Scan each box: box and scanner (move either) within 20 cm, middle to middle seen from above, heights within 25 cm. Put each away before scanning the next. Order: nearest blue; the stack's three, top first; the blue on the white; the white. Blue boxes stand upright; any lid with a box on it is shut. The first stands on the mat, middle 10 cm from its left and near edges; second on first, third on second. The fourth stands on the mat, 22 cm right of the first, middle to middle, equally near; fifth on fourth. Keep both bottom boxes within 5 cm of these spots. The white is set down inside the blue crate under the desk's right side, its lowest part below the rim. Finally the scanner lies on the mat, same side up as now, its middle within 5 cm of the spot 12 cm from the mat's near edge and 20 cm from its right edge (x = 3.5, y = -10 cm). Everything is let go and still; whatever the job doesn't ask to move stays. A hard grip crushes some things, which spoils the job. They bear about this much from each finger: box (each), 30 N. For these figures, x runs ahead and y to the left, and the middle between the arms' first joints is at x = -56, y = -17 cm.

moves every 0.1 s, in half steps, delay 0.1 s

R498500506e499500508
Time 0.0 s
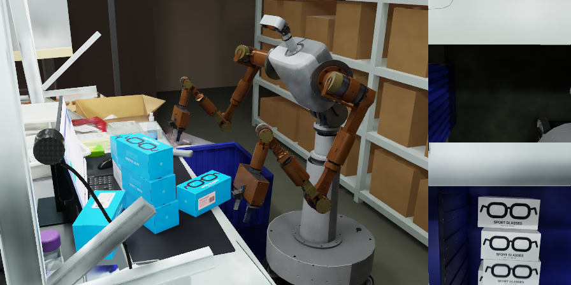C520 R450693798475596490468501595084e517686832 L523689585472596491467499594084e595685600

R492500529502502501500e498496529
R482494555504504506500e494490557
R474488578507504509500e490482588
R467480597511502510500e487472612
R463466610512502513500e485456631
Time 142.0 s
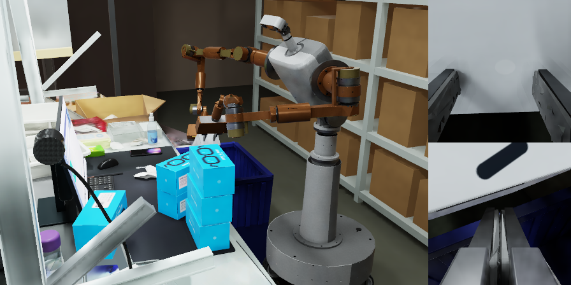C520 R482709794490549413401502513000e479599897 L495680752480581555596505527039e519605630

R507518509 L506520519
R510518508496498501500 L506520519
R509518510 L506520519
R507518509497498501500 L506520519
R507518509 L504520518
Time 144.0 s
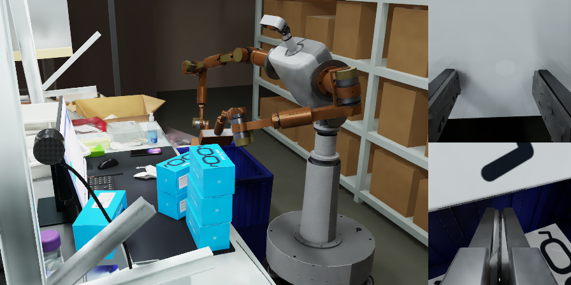C520 R486733808493546412400499508000e481618893 L497701768481581556596504526039e524620647

R504520506 L501522515502502501500
R504520506 L501524515
R503518503 L503524514
R503520503496498499500 L502524513
R502520505 L502524513
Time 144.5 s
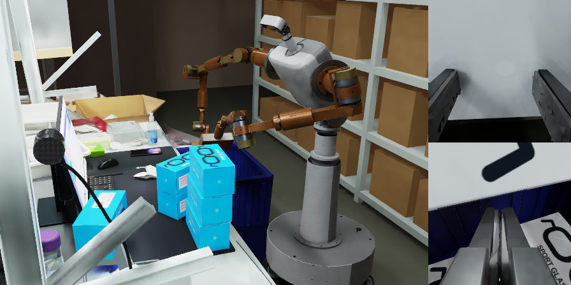C520 R486740811494546411400499507000e482623892 L498707771481581556597505526039e526624651

R502520505 L502524513
R503520503497498501500 L501524515
R503520503 L501524515
R502520505 L502524513
R502520505 L502524513
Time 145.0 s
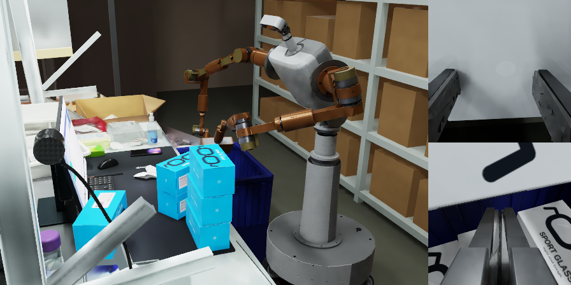C520 R486746814494545411400498506000e484629890 L497714775481581556597505526039e529628656

R504516501 L500520513
R502516501 L500520513
R501518503496498501500 L500524513e517524517
R501520503 L500526513e519526518
R501520503 L502526513
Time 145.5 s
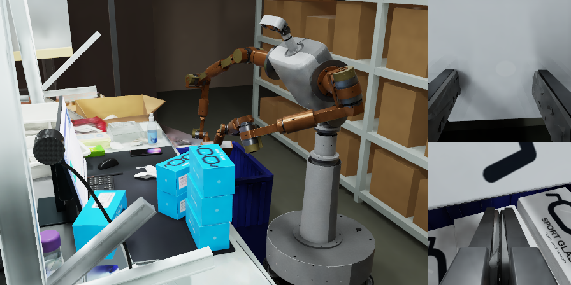C520 R486753816495545411400498505000e485635888 L497720777481581556597505526039e533632660

R501520503 L502524513501502498500
R501520503 L500524513
R503510499 L499514508
R504510495 L503516503
R502518494 L502524501
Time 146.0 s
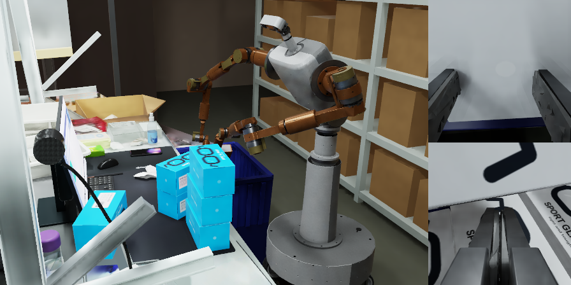C520 R486759818495545411400498505000e488641886 L497726779482581556597504525039e537636665

R503518492 L501524503
R503516492 L501520503
R503518492 L501520503
R502520494 L502516501
R501518496 L503512499
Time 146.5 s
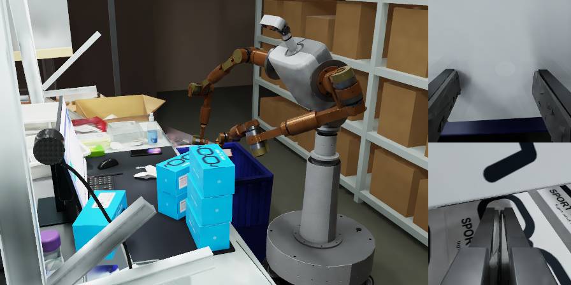C520 R486765818495544411400498504000e490647883 L497731779482581556597504525039e539639666

R501516498 L502502494
R499514504 L505496493
R497514509 L505488487
R496518516 L504482482
R498512512 L498488487
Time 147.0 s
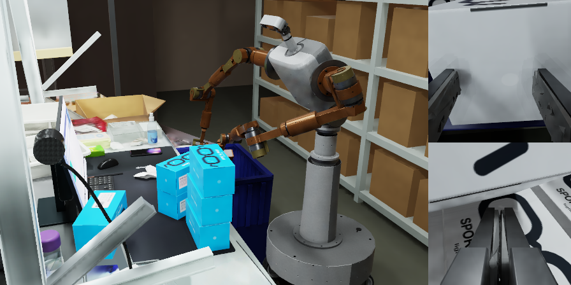C520 R486767817496541409400499504000e492652879 L499731778483580557597503525039e538639664

R500500513 L498496495500500500522
R501490522 L498500499500500500522
R501488526 L499502502500500500505
R501488528
R501490526
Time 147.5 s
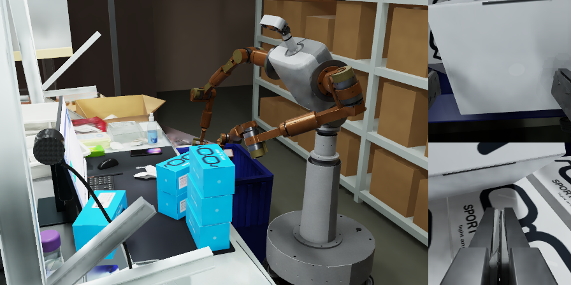C520 R486767822496540409400499504000e493652880 L498730777482580557597504525062e537638662

R501490528 L500502500e505510498
R500490523 Le505510498
R501484515
R501476509 L500502500
R499472508
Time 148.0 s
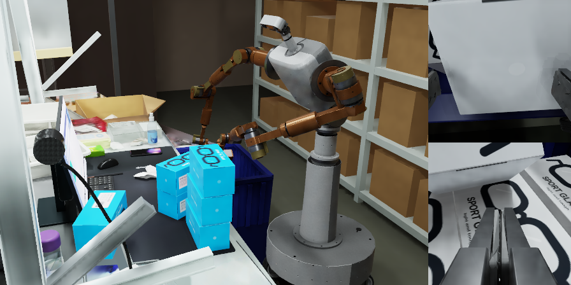C520 R486763827496540409400499504000e493649883 L498731776482580557597504525062e537639662

R500472511 L500502500
R500474511 L500504500
R499474510
R499472510
R500472511
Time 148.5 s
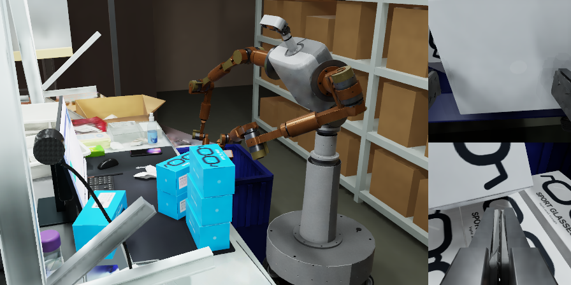C520 R486755829496540408400499504000e490642888 L498731776482581556597504525062e538640662

R500484506
R499484502500500500530 L500502500
R500476500500500500530 L500504500
R500472500500500500514
R499472502
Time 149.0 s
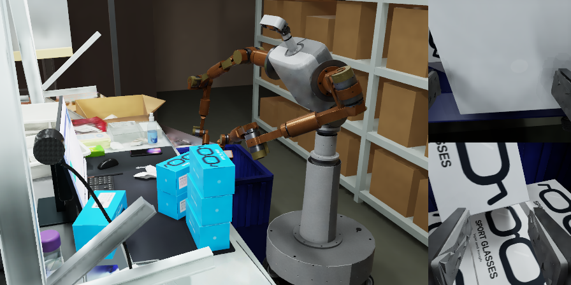C520 R486749830496540408400499504030e488636890 L498732776482581556597505525062e538640662

R499472502 L500502500
R499472502
R500472500 L500502500
R498478499
R497480501500500500530
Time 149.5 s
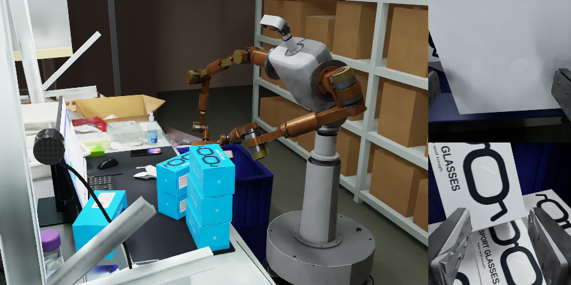C520 R487742830496540408400499504030e486628893 L498732776482581556597504525062e538640662

R499480502500500500530 L498498499
R500482500500500500511 L500496500
R500484500 L500496500
R500484500
R499486502 L500498500
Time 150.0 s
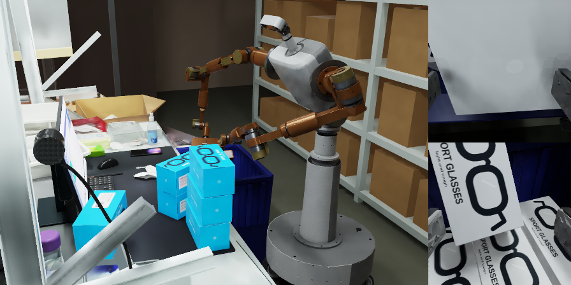C520 R487738830496540408400499504060e485624894 L498732776482581556597504524062e538640662

R500488500 L500498500
R500488500 L500496500
R500490500
R499492502
R500492500 L498498499
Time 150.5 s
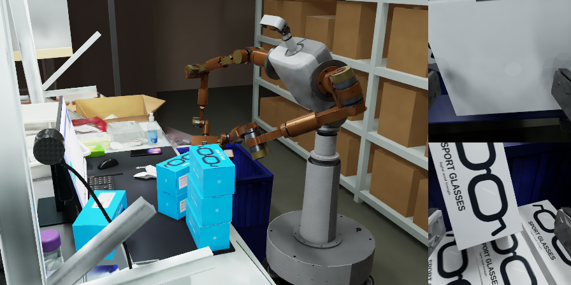C520 R487735831496540408400499504060e484621895 L498731777482581557597504524062e538640662

R500492500
R498494499
R500494500
R500494500 L500498500
R499496502
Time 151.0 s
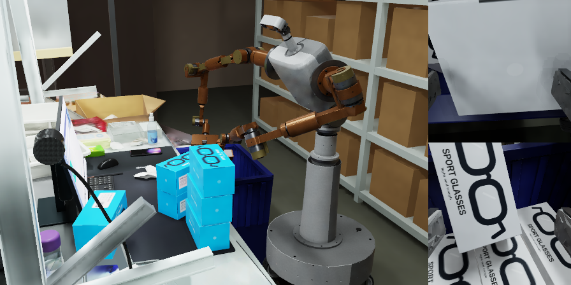C520 R486733830496540408400499504060e484619896 L498731777482581557597504525062e538640662

R500496500
R500496500 L500498500
R500496500
R500494500
R500494500
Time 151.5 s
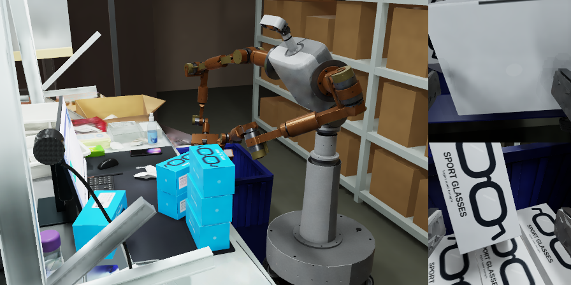C520 R486732831496540408400499504060e483618896 L498730777482581557597504525062e537639662

R500496500 L500498500
R500496500
R500496500
R499496502
hold
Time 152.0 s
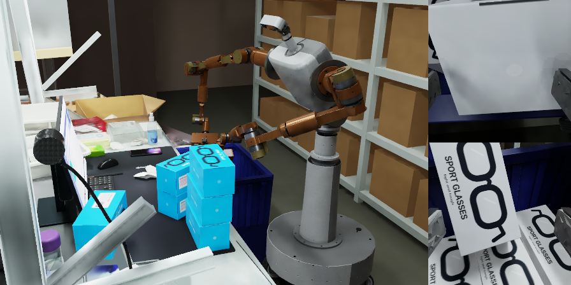C520 R486730831496540408400499504060e483617896 L498730777482581557597504525062e537639662

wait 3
L501498498500498500500e499500497
L501498485498492495500e495500490
L500496470494486487500e492500480
L497492456492480482500e489500471
L495488443490472480500e488500462
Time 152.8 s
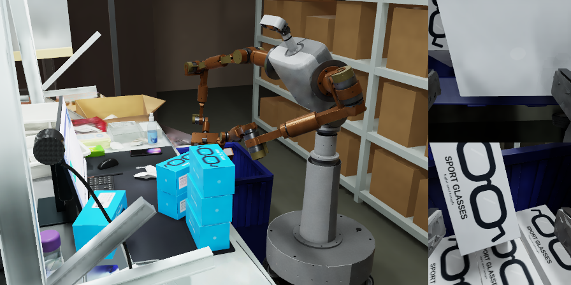C520 R486730831496540408400499504060e483616896 L498730772484583553595498532062e536639658

L492482429489466477500e485500454
L487472417487462476500e485500448
L484462407485456478500e485498441
L479452399484452479500e486498440
L474442389485448482500e486498433
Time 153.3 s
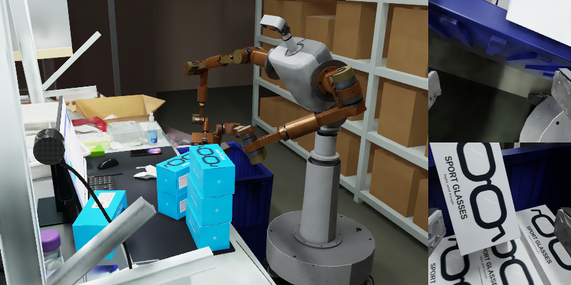C520 R486730831496540408400499504060e483616896 L496722751487592537575485564062e533639646

L470434381486446486500e487496429
L467426373484444490500e491496431
L464420368486440493500e493496432
L465416366486440497500e496494433
L468414365487442500500e498494435
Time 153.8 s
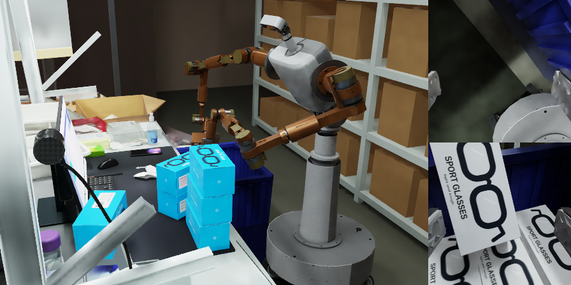C520 R486730831496540408400499504060e483616896 L489704719485598516531489595062e530638629

L473416369490444503500e501494439
L475420374492446506500e502494441
L480426384491450507500e503494450
L485434399493456508500e504496459
L491446418495466507500e504498465
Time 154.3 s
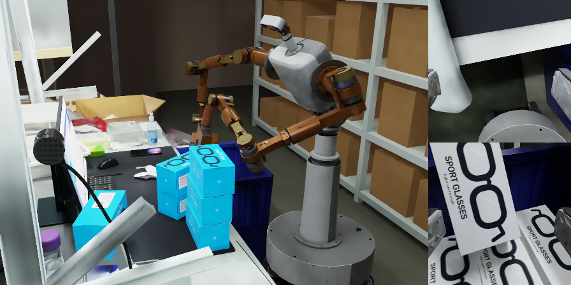C520 R486730831496540408400499504060e483616896 L483683686479598497482499598062e530637614

L494460439496474505500e503498474
L496478463499484504500e502498484
L498490487499494502500e501500492
L499498497
hold
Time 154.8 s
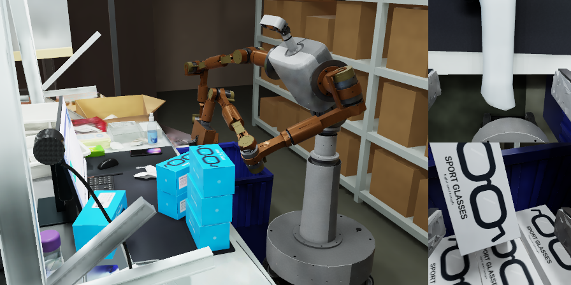C520 R486730831496540408400499504060e483616896 L482676675477597492468500595062e531636609

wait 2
L491508497
L483516494
L481520493
L482520491
L483522494
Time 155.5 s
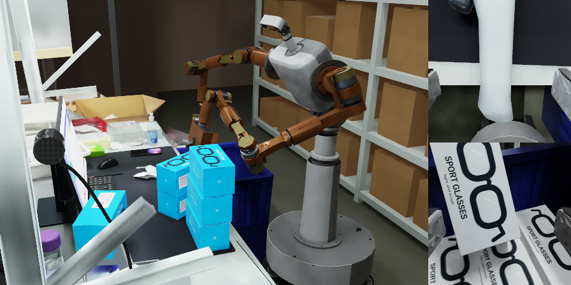C520 R486730831496540408400499504060e483616896 L478678675476597492467500594062e531636609

L483522494
L483522494
L481522493
L489514496
L495506496499502502500
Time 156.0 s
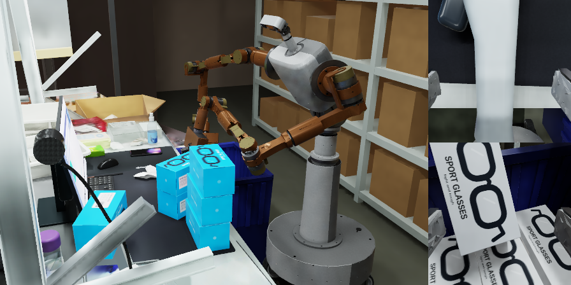C520 R486730831496540408400499504060e483616896 L474684673476597492467500594062e532638609

L496504499
L494514498
L492524497
L492528497
L494526498
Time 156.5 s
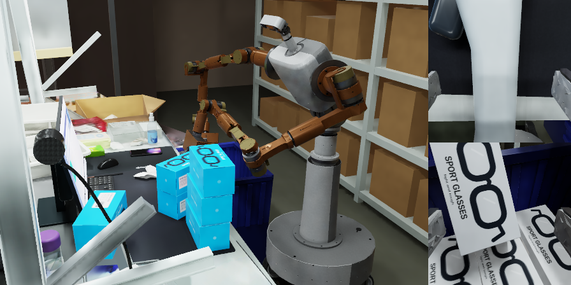C520 R486730831496540408400499504060e483616896 L473688673476597492468500595062e533639608

L495522496
L496514499
L496512499
L496516499
L496518499
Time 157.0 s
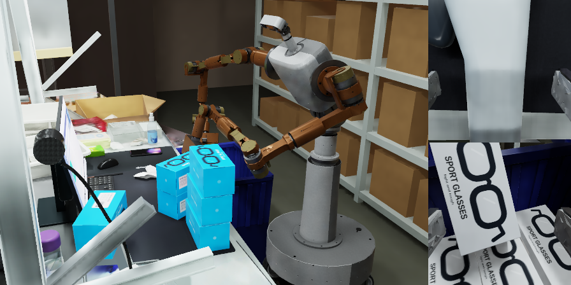C520 R486730831496540408400499504060e483616896 L471692672476597492468500595062e534640608

L496516499
L498508499
L498508499
L496510499
L496510499
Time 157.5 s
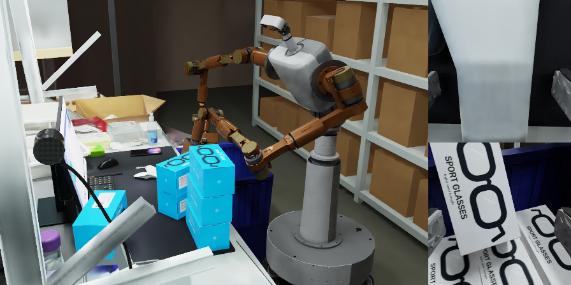C520 R486730831496540408400499504060e483616896 L471696672476597492468500595062e534641608

L498506499500500500495
L501502498500500500495
L501500498500500500490
L500500500500500500490
L500500500500500500490
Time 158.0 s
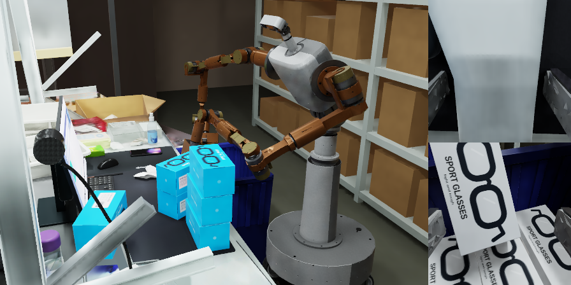C520 R486730831496540408400499504060e483616896 L470697671476597492468500595051e534642608

L500500500500500500490
L500500500500500500490
L500500500500500500490
L500500500500500500490
L500500500500500500490
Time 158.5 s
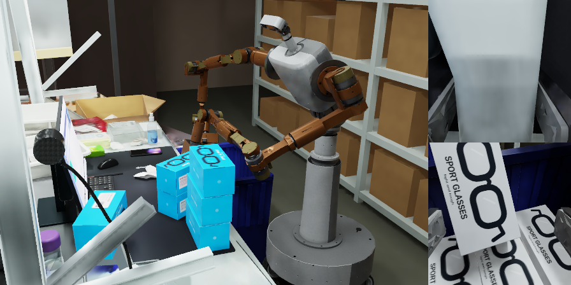C520 R486730831496540408400499504060e483616896 L470697671476597492468500595034e534642608

L500500500502500501495
L500500500500500500495
L500492500500500500495
L499482502500500500505
L498478499
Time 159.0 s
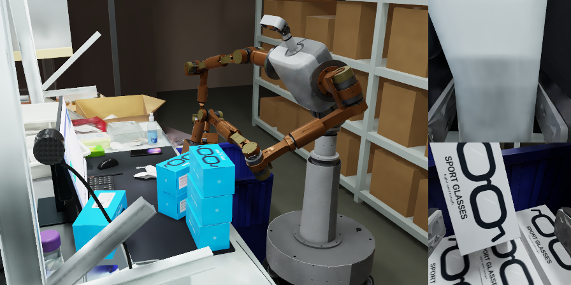C520 R486730831496540408400499504060e483616896 L471697671476597492468500595034e534642608

L498472499
L498482499
L500494500
hold
hold
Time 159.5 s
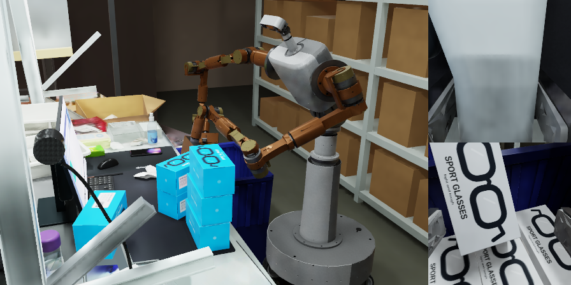C520 R486730831496540408400499504060e483616896 L471693671476597492468500595034e533640608

hold
L488500498
L477500494
L471500492
L472500490
L473500492
L473500492
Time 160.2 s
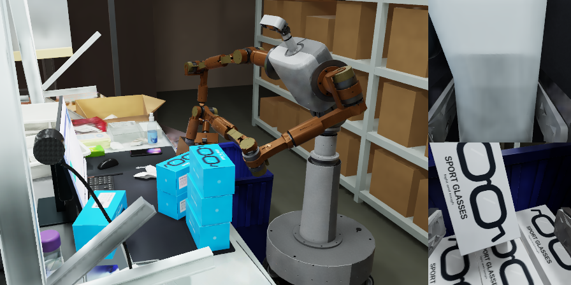C520 R486730831496540408400499504060e483616896 L465693669476597491468501595034e532638609

L473500492
L473500492
L483500494
L481498493
L475500493
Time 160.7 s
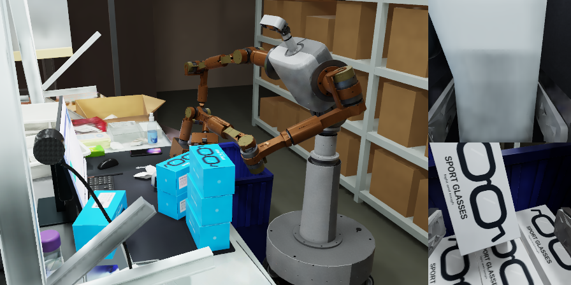C520 R486730831496540408400499504060e483616896 L459693667476597491468500595034e531636610

L473500492
L473500492
L479498494
L490504499
L498512499
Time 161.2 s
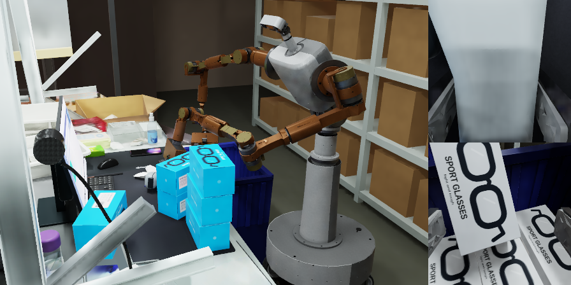C520 R486730831496540408400499504060e483616896 L453693665476597492467500594034e529634612

L500516500
L500518500
L500516500
L500510500
L500504500500500500522
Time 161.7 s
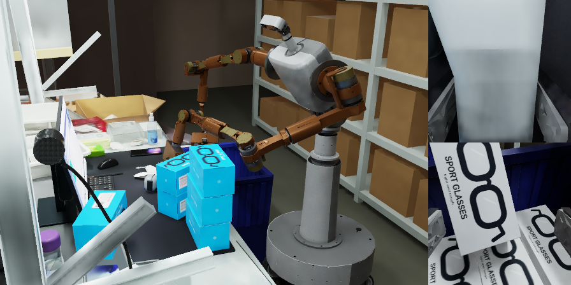C520 R486730831496540408400499504060e483616896 L452696666476597492467500595034e530635612

L500502500500500500522
L500502500500500500508
hold
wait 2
L504490501
L508478503
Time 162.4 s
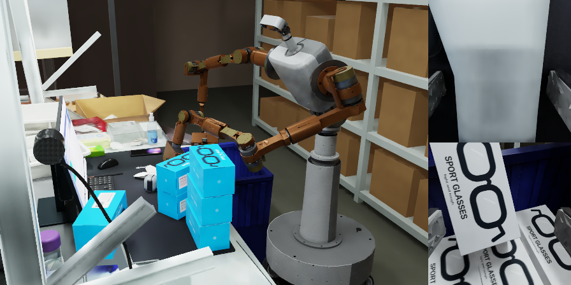C520 R486730831496540408400499504060e483616896 L452696666476597492468500595056e530635612

L508472503
L506472502
L502482501
L504482501
L506476500
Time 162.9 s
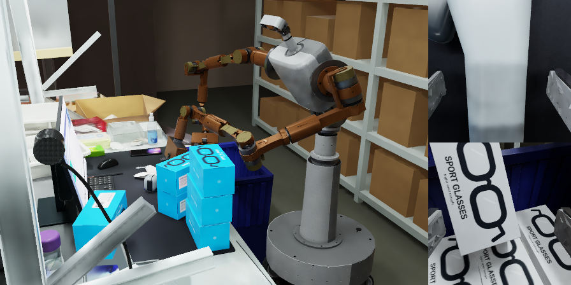C520 R486730831496540408400499504060e483616896 L454691666476597491468500595056e529633612

L504472501
L504470501
L504480501
L502482501500498500506
L502476501500498500506
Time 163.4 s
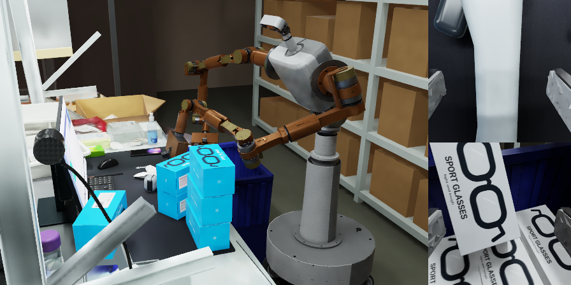C520 R486730831496540408400499504060e483616896 L455685667476597491468500595058e528631611

L500470500
L502470501
L502470501
L502472501
L502472501
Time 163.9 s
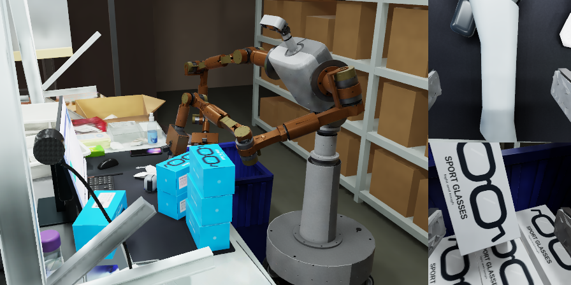C520 R486730831496540408400499504060e483616896 L456678667476597491467500595061e527628611

L502478501
L500488500
hold
hold
hold
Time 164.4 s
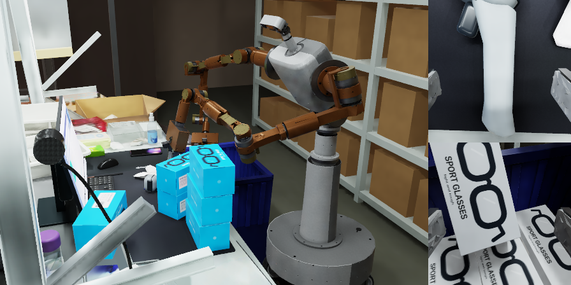C520 R486730831496540408400499504060e483616896 L456674667476597491467500595061e526626611

hold
hold
hold
hold
hold
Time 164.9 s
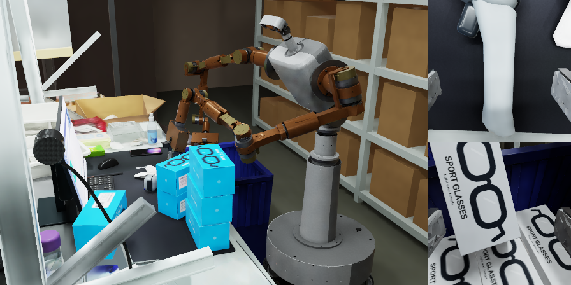C520 R486730831496540408400499504060e483616896 L456674667476597491467500595061e526626611

hold
hold
hold
hold
hold
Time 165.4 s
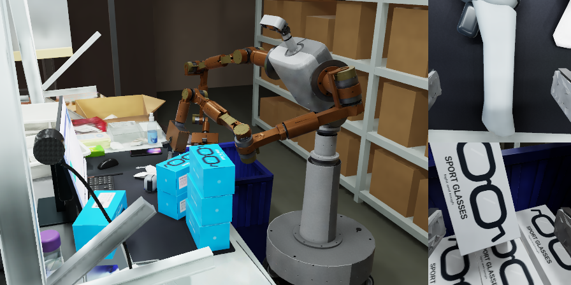C520 R486730831496540408400499504060e483616896 L456674667476597491467500595061e526626611

done
